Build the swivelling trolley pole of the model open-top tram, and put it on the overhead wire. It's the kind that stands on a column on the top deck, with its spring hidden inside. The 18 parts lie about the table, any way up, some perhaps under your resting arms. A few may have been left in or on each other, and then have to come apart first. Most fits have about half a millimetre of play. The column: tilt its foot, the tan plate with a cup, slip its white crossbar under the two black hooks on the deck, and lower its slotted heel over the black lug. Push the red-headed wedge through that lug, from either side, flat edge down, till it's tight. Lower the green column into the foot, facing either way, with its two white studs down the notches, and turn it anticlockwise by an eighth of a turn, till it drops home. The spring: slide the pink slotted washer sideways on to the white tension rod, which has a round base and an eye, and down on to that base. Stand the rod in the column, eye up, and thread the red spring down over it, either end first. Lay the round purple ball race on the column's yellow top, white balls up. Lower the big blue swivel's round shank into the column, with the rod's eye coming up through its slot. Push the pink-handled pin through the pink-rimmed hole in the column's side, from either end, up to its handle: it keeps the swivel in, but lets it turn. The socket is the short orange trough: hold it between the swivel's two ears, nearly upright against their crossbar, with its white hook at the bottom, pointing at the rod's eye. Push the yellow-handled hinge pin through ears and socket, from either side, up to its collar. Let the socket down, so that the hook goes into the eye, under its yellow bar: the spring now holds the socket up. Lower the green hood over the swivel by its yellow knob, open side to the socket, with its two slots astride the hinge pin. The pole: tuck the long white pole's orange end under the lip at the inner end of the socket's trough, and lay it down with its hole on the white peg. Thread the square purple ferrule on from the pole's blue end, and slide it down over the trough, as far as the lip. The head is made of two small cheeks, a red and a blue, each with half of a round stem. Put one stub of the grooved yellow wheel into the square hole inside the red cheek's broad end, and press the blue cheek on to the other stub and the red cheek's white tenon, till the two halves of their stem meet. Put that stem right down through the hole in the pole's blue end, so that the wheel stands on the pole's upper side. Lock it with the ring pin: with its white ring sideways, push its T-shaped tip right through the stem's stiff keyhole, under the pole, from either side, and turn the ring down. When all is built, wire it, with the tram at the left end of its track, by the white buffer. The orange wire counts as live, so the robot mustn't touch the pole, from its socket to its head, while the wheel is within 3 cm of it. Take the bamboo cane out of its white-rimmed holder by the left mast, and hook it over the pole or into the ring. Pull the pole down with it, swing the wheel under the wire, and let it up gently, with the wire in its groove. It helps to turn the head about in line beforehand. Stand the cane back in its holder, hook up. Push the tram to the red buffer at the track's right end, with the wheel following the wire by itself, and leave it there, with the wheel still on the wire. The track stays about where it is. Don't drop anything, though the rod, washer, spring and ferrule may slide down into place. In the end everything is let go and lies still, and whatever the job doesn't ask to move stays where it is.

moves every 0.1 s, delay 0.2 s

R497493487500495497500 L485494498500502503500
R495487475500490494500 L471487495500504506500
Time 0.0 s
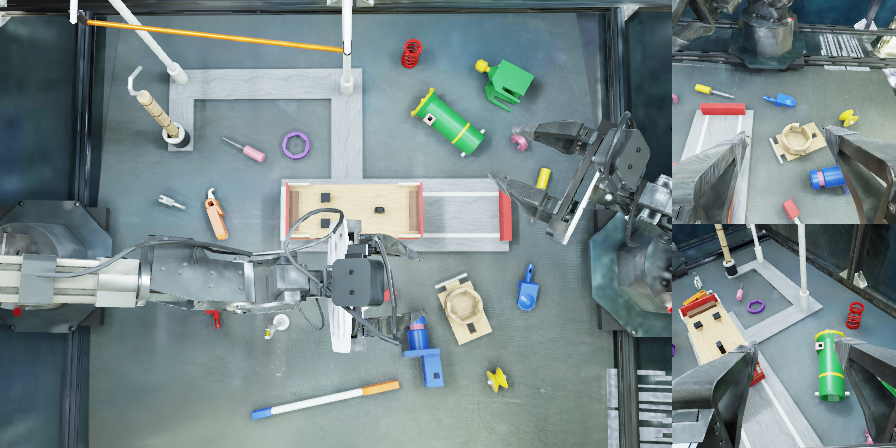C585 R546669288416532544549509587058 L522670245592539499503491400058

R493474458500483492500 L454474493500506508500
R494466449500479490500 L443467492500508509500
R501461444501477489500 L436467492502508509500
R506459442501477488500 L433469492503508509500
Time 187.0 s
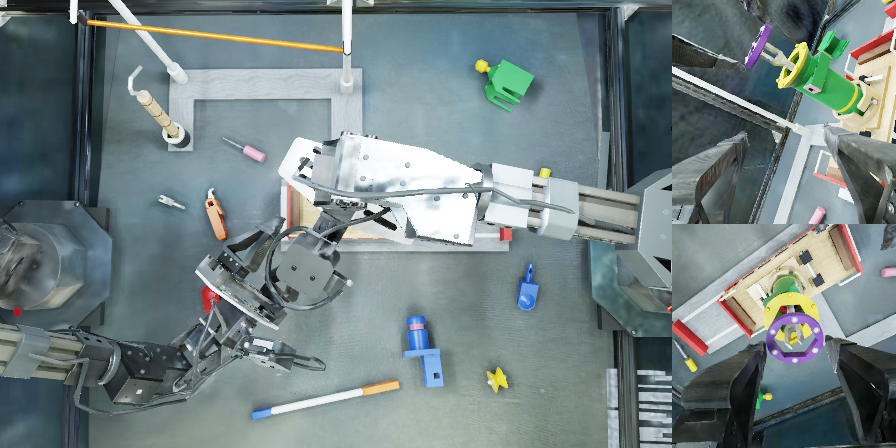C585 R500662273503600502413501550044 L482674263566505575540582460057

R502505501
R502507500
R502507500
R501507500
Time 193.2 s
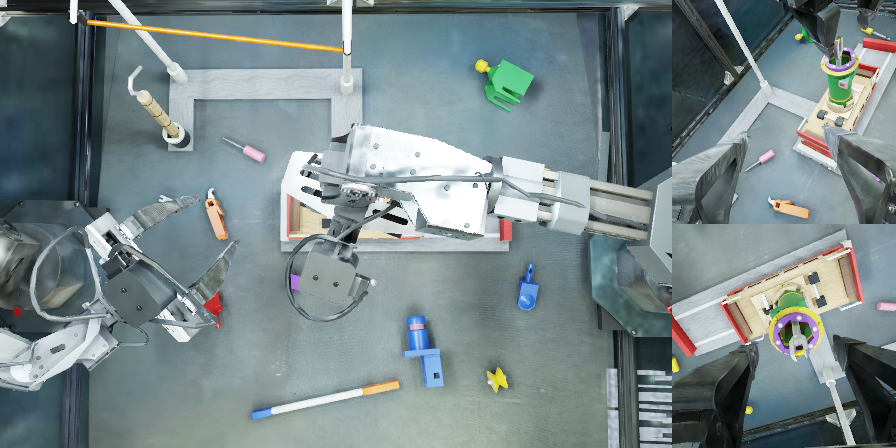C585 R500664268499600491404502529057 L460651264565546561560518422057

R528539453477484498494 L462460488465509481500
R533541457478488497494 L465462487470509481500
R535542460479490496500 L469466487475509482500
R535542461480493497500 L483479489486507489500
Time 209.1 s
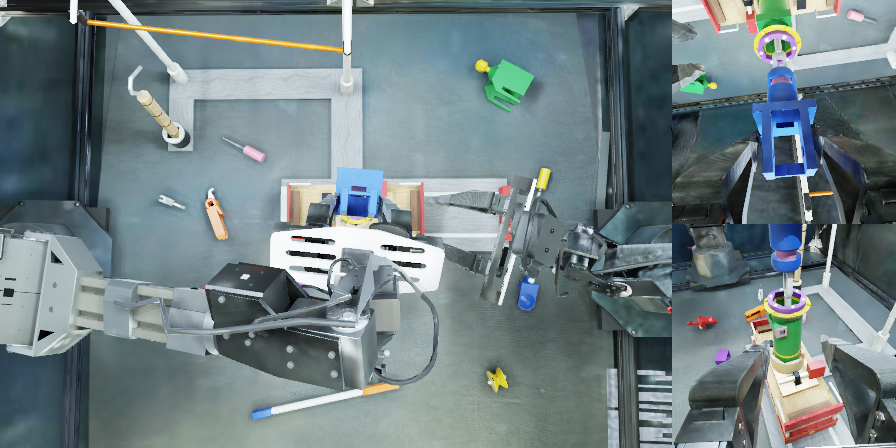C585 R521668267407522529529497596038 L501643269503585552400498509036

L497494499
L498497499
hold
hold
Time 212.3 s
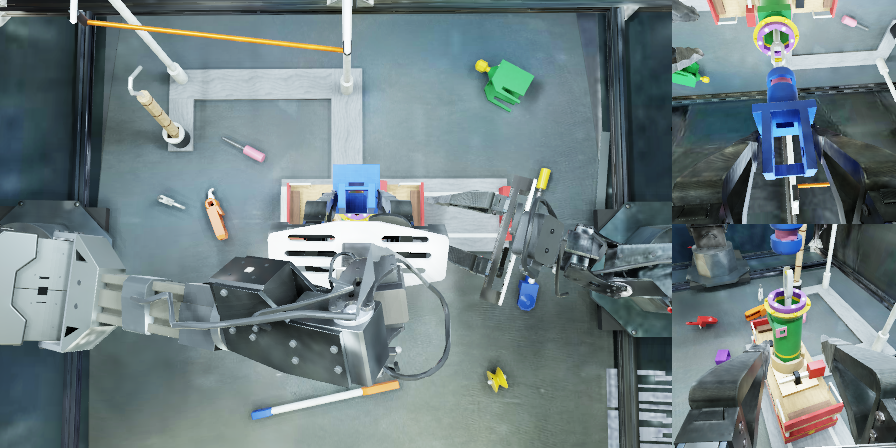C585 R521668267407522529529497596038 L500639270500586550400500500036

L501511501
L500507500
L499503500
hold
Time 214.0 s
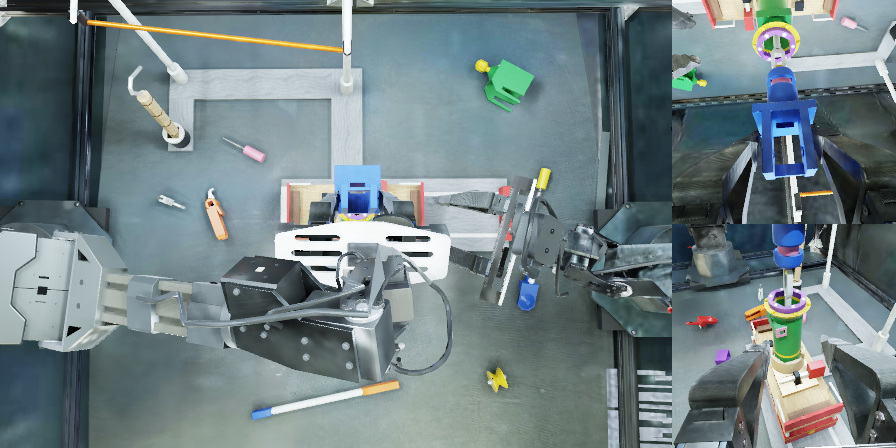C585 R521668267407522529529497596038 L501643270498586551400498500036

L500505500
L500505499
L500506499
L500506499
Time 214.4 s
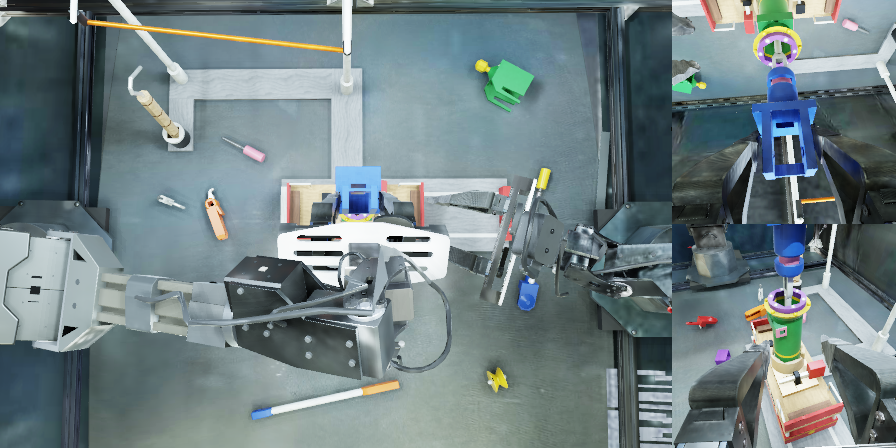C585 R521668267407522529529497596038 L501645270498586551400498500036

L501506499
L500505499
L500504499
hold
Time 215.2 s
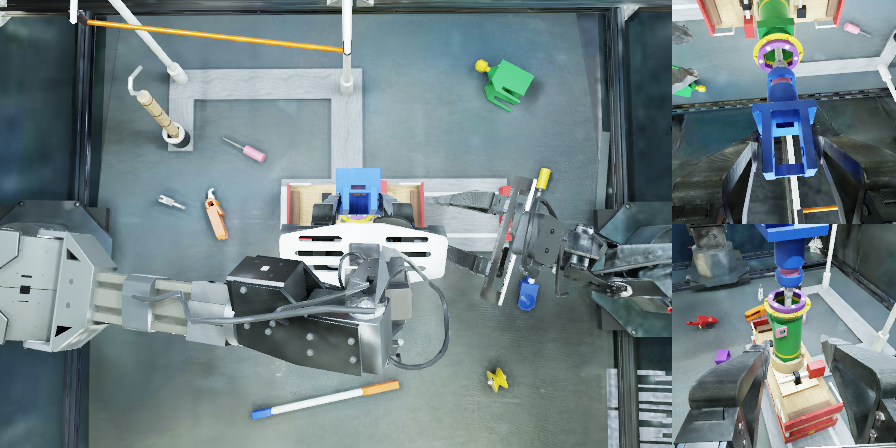C585 R521668267407522529529497596038 L501648270498586551400498500036

L501504497
L501506497
L501507498
L501507498
L500507499
L501504499
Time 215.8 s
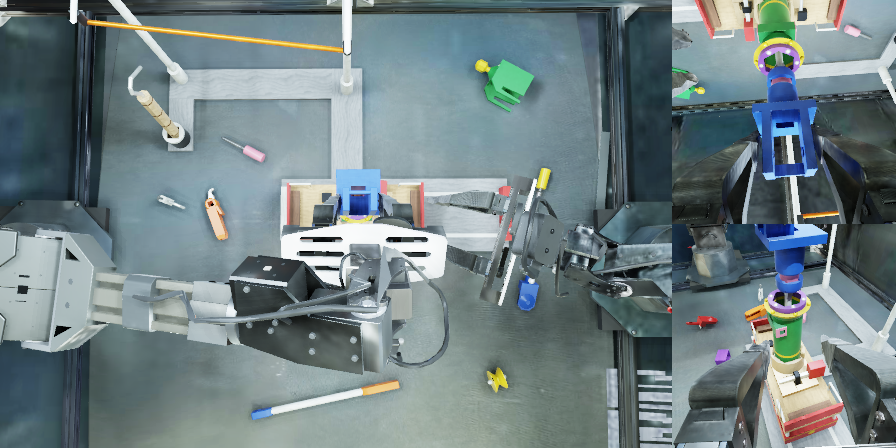C585 R521668267407522529529497596038 L501650270498586551400498500036

L500502499
L500501498
L500500498
hold
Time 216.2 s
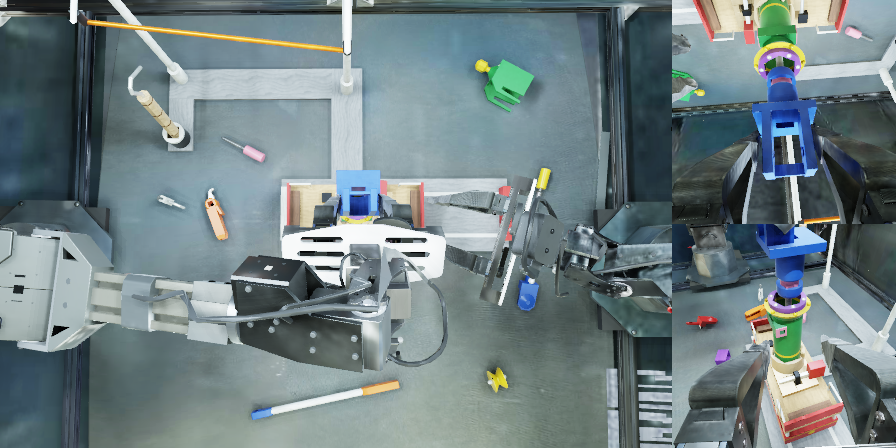C585 R521668267407522529529497596038 L501651270498586551400498500036

L501501498
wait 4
L501498498
L501495497
L502494496
L502495496501500501490
L502501497
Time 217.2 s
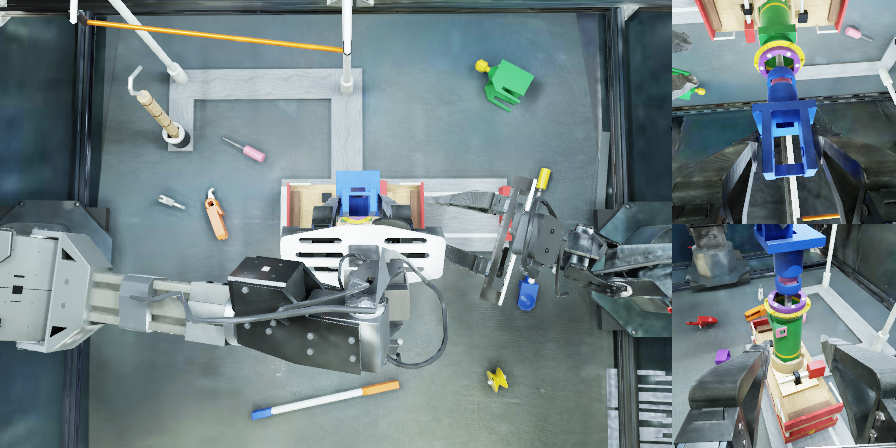C585 R521668267407522529529497596038 L501649270498586551400499499036

L502508498
L503510500
L502512500
L501511500
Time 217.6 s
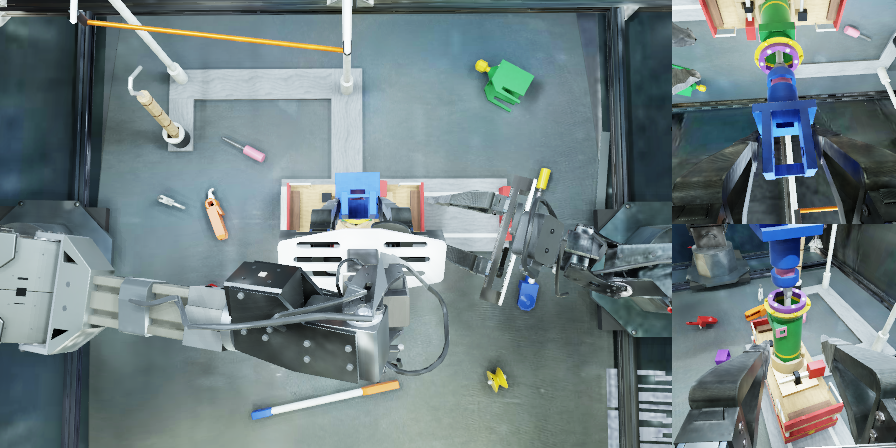C585 R521668267407522529529497596038 L501648269499586551400499499036

L501508500
L501505500
L501504500
L501504500
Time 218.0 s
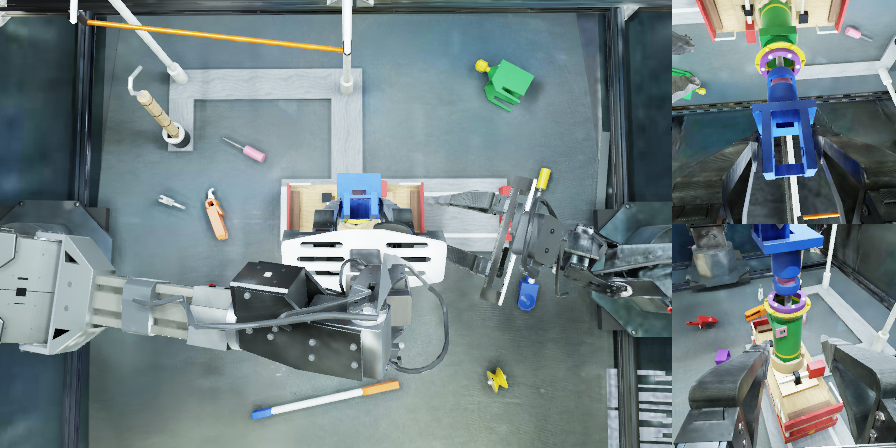C585 R521668267407522529529497596038 L501650269498586551400498499036

L501504500
L501504500
L500503500
L501504500
L500503500
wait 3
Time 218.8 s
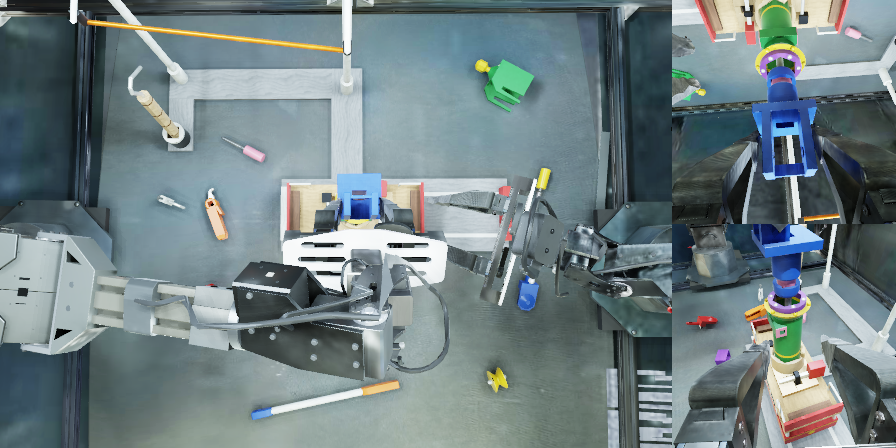C585 R521668267407522529529497596038 L501650269498586551400498499036

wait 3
L500501501
L500502501500501500490
L500503501
L500503500
L499502501
L498501501
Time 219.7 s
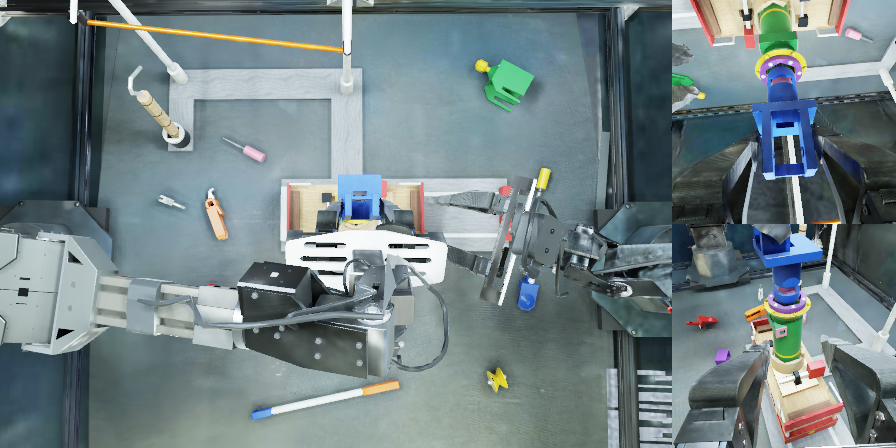C585 R521668267407522529529497596038 L501653269497586551400496500036

L498499501
L498498501
L499497501500499497490
L499498501
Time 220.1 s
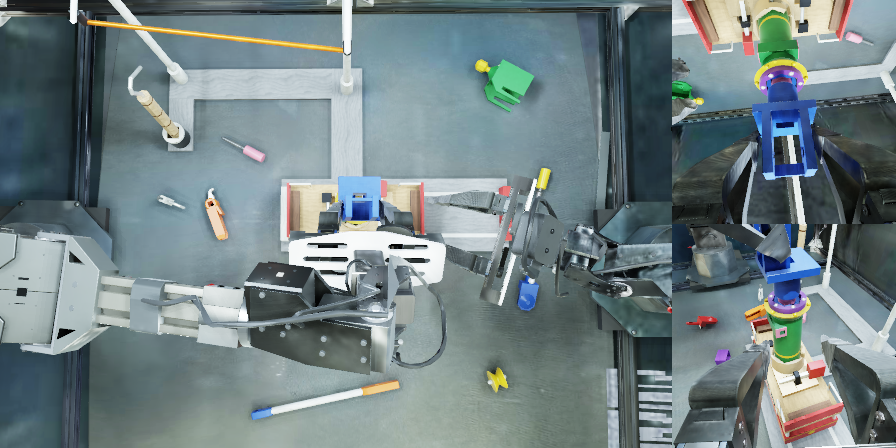C585 R521668267407522529529497596038 L501656269496586552400495501036

L498498501
L498497501
L498494500
L499493500
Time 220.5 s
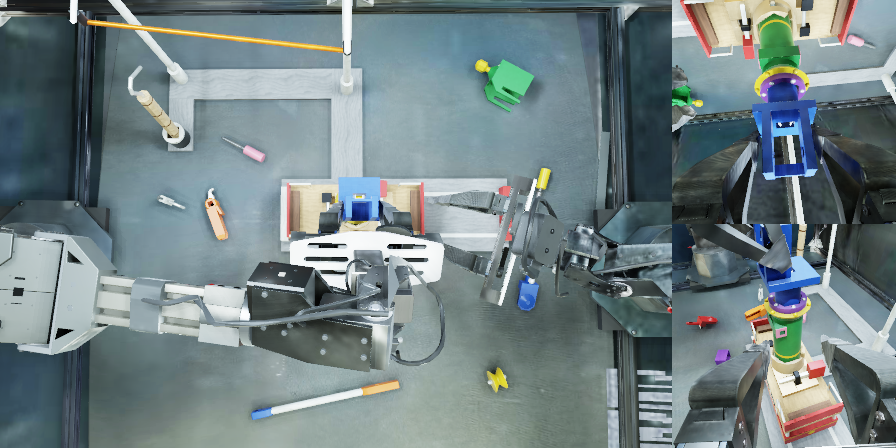C585 R521668267407522529529497596038 L501659270496585552400495500036

L499492500
L499491500
L499491500
L498491500
L499492500
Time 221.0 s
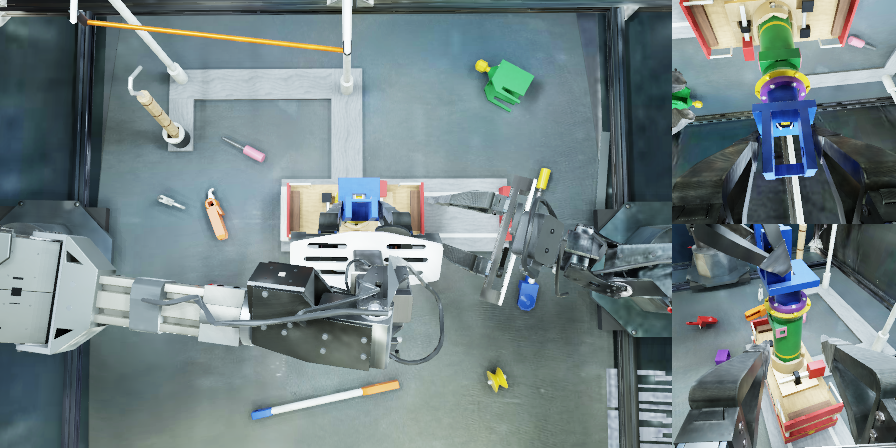C585 R521668267407522529529497596038 L501659270496585552400496500036

L499496500
hold
hold
hold
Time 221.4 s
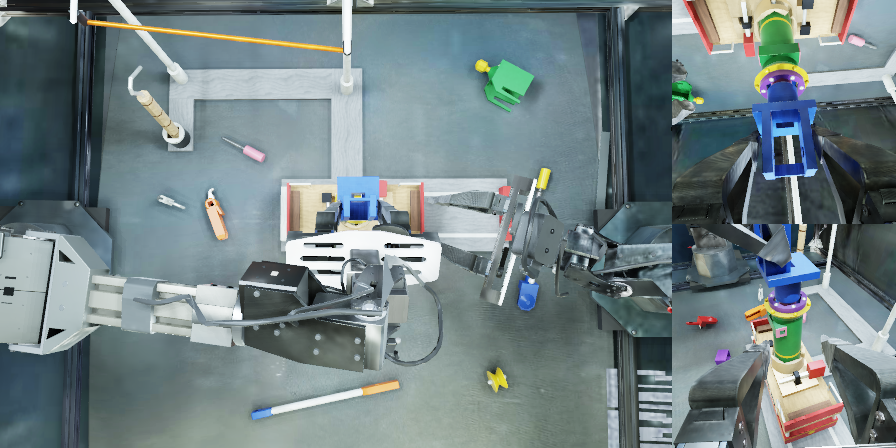C585 R521668267407522529529497596038 L501657270498586552400497500036

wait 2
L500503501
L500506501
L500507500
L500508501
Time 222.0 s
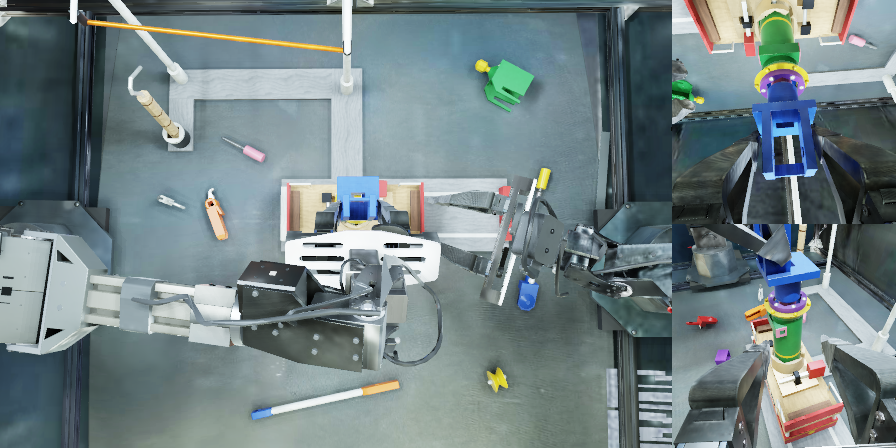C585 R521668267407522529529497596038 L501657270498586552400498500036

L500508500
L500508501
L499508501
L500508501
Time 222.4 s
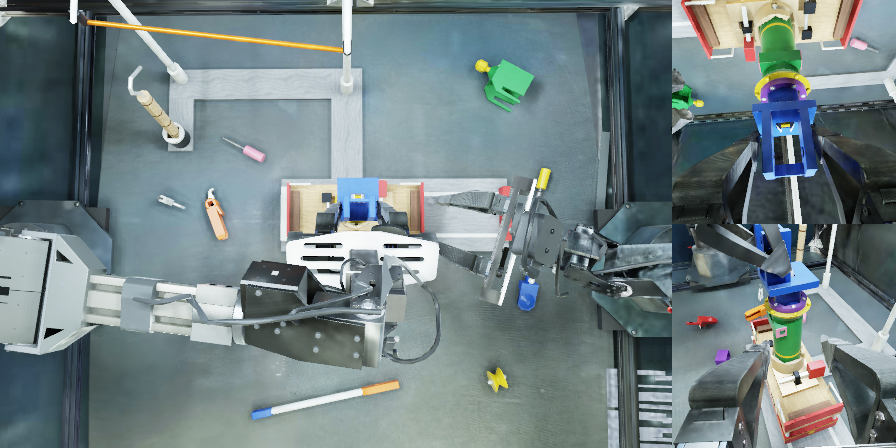C585 R521668267407522529529497596038 L501660270498586552400498500036

L500508501
L500508501
L500509501
L500509501
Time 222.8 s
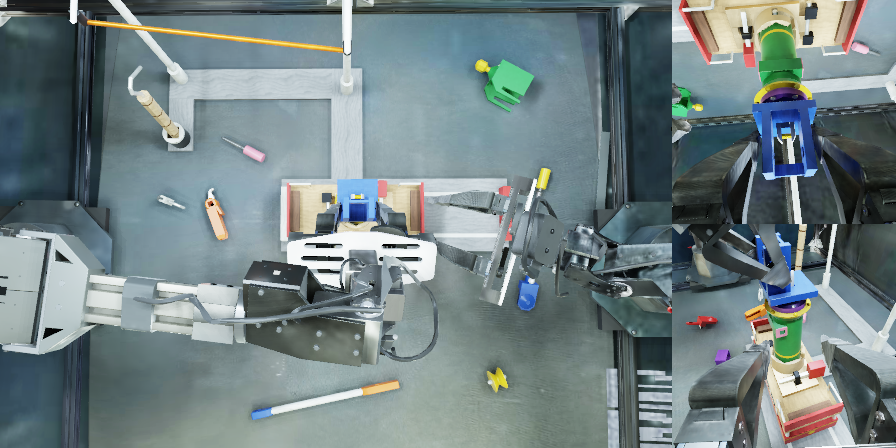C585 R521668267407522529529497596038 L501663270498586552400498500036

L500508500
L499508500
L499507501
L500507501
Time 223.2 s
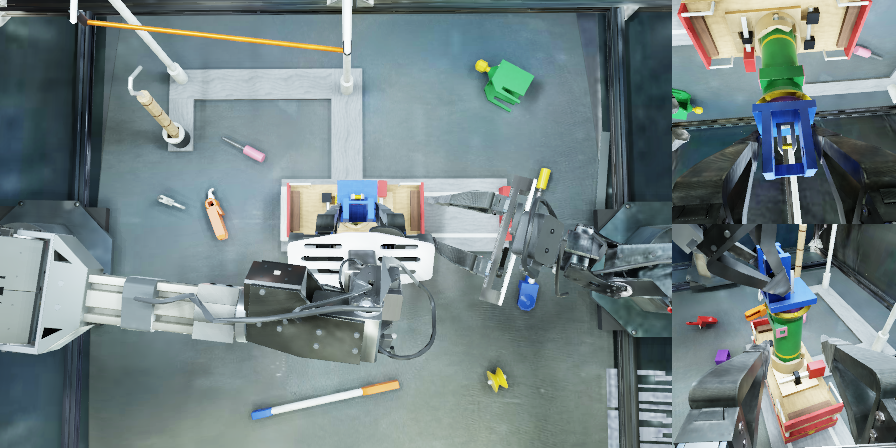C585 R521668267407522529529497596038 L501665270499586552400499500036

L500500500500500500490
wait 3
L500501500500500500514
L500500500500500500512
L500501500500500500510
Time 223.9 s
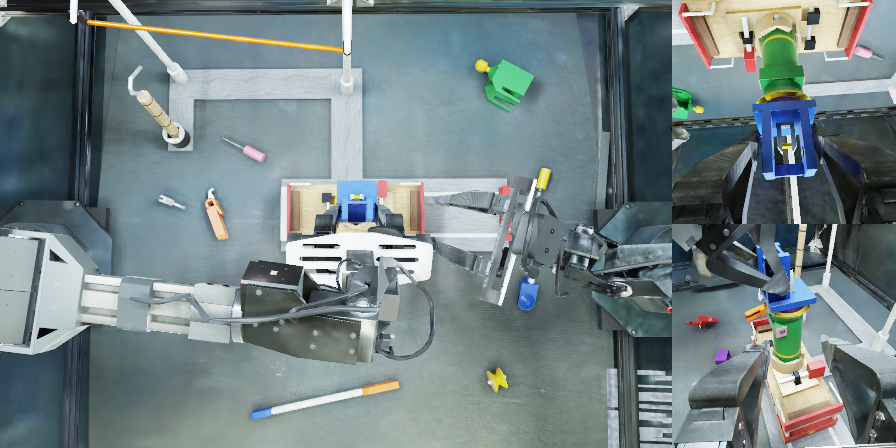C585 R521668267407522529529497596038 L501665270499586552400499500036

hold
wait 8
R503493489497495498500 L500494496
R507486478494490497500 L500488493
R515475464491484495500 L501479487
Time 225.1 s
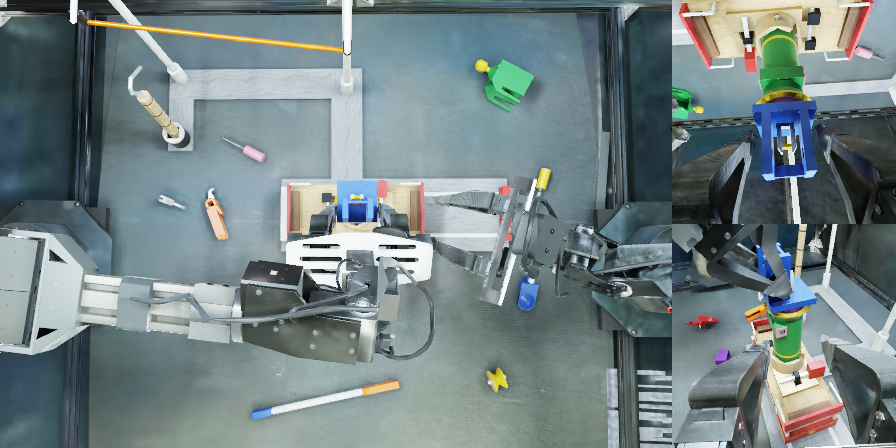C585 R521667267407522528528498596038 L501665270499586552400499500046

R521469455490479494500 L501475485
R528465449491476493500 L498475492492494490500
R533464448493475492500 L496476500485487480500
R538465452495475492500 L482485523481481479500
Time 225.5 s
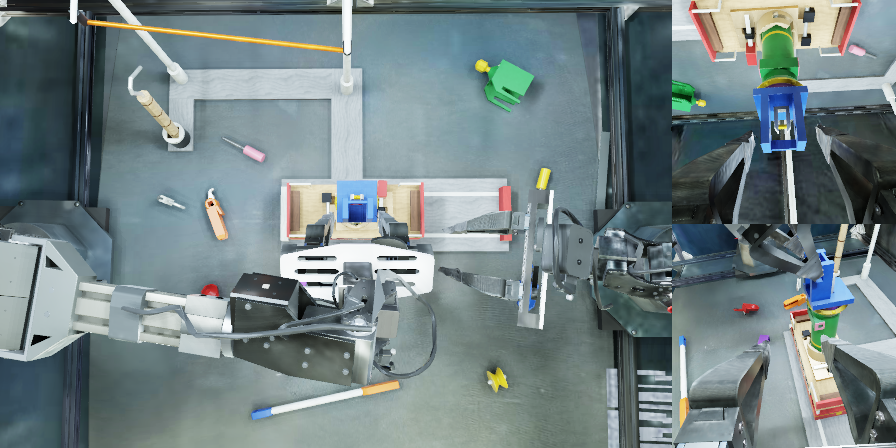C585 R526659254405530506509506599038 L500658266500586550400501498046

R541465455498476492500 L469499544481478485500
R545466458499476493500 L462523549482483496494
R547467461500477494500 L460540544484490503494
R550467463501478494500 L461552533484495506493
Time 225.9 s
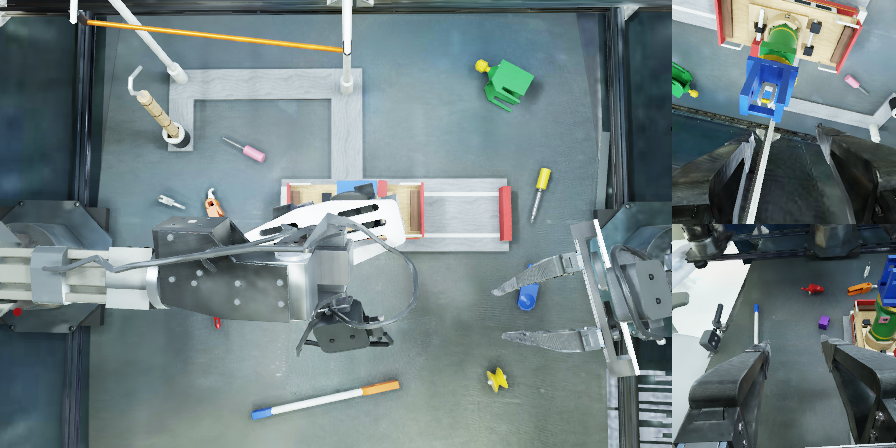C585 R539647237410538476479512597038 L493654273511594533405519476045

R552467465502478495500 L462557528485497506500
R548471470502480496500 L462559526485494503495
R544476474501482497500 L461559526485490500500
R526486483500489497500 L461559524485484497500
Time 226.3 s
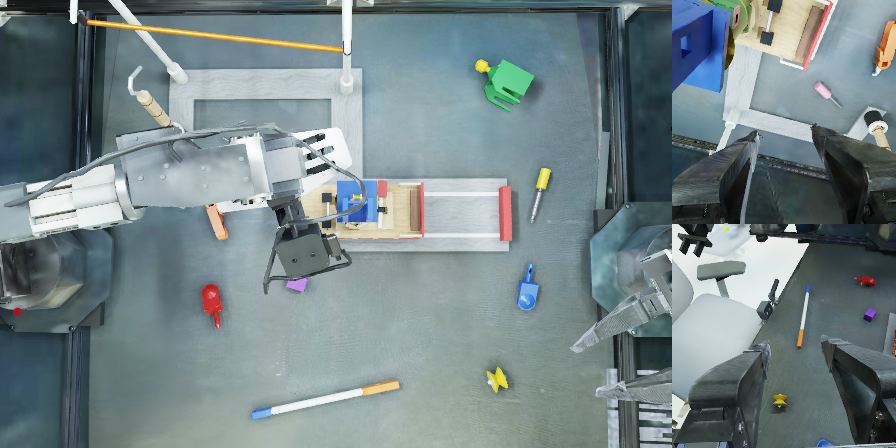C585 R557635225422543455455512589038 L479670285504599516406509466037

R511493491500494498500 L461558523485479495500
R502499496 L463554520484472492500
R499500498 L467549518483466490500
R498500499 L477537513482463489500
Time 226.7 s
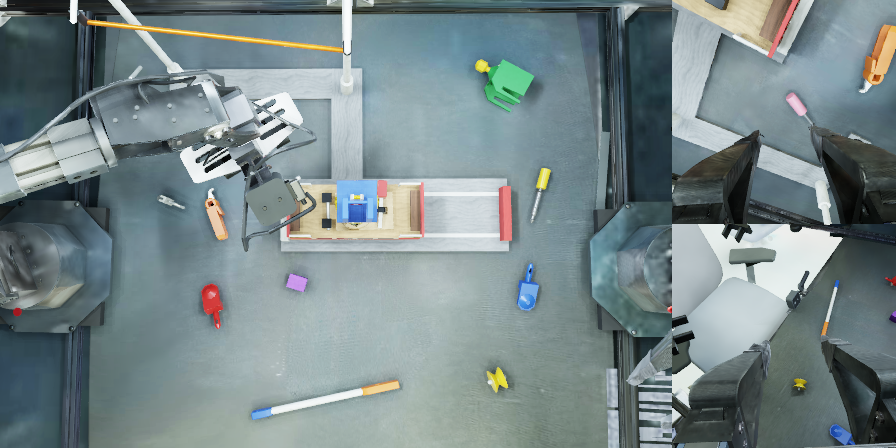C585 R566630220429545446445511582038 L465689293507600500416506446035

R497500499 L485526508481462489500
R498500499 L497523502486474492500
R498501500 L503525498492485495500
L504521496495494499500
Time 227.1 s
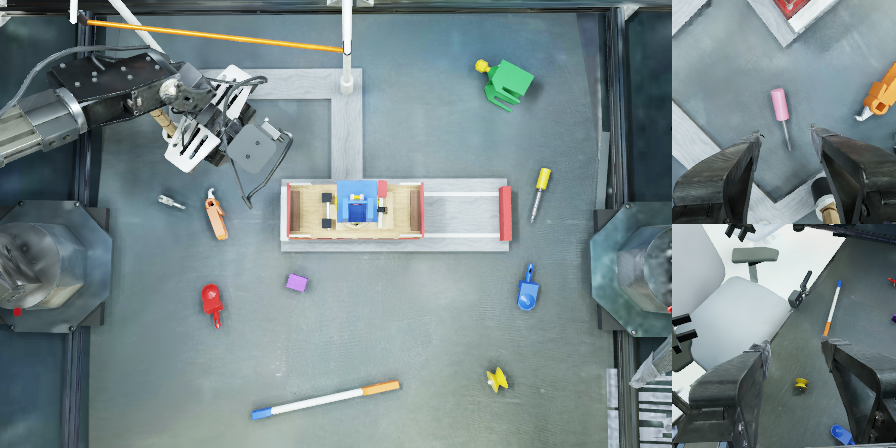C585 R566630219429545446444511582038 L458700297521597488442503419035

L502515497497497501500
L500511497497499501500
L499510497
L499510497497500502500
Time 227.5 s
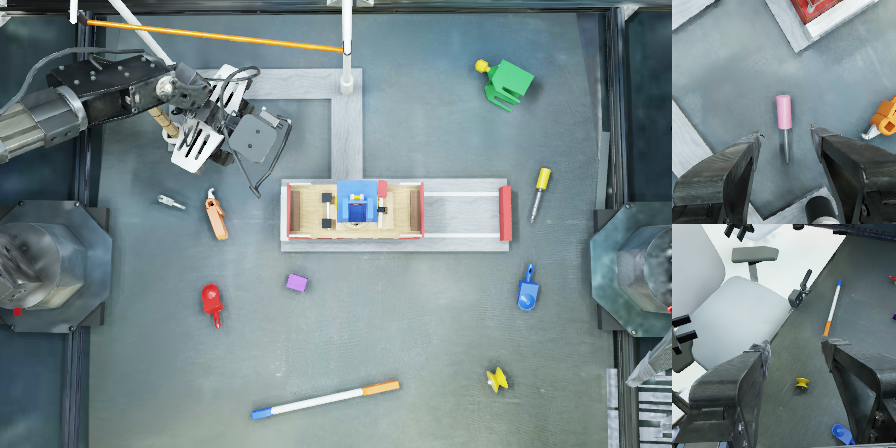C585 R565630220430545446445513582038 L459704297528595487453502412035

L499509497498500502500
L500506498
L501503499
L500502499
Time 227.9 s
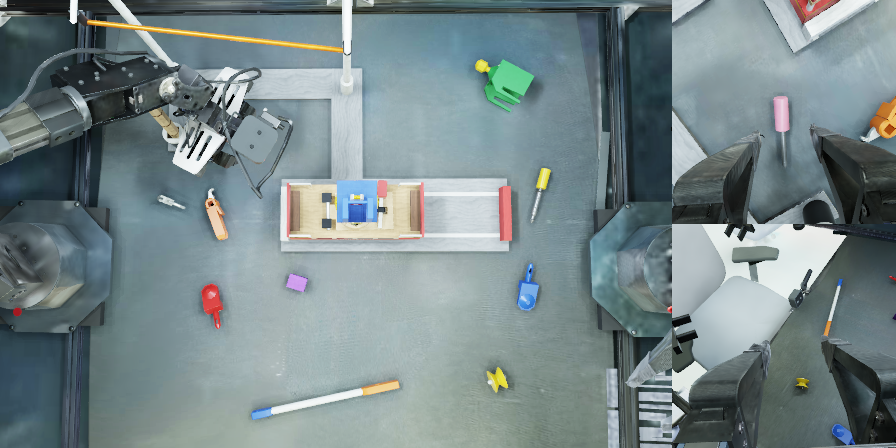C585 R565630219430545445444512582038 L459705297527595485454500411035

hold
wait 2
L502506501
L503511501499499499500
L504515501
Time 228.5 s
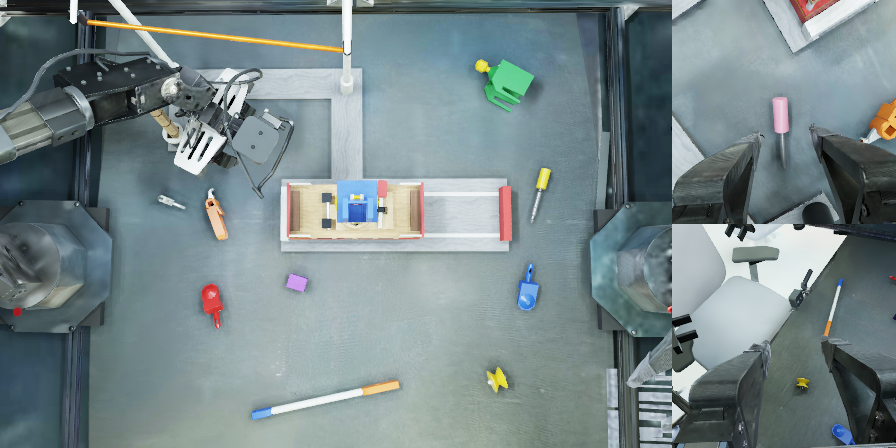C585 R565630219430545445444512582038 L459706297527595485454499411035

L503515500
L502511500
L501509499
L501509498
